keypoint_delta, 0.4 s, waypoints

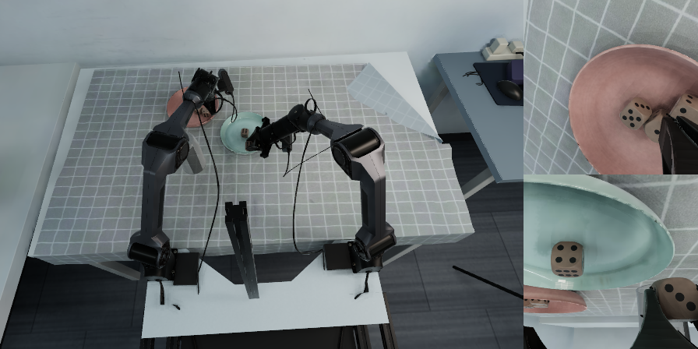R -54 873 559, -71 70 4, -4 1 -100, 26. L -219 855 745, -20 87 45, 37 49 -79, 2. Camera 937, -2 89 46, 100 2 0

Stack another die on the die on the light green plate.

R509493542502503482502502533 L500498500499500503499499503
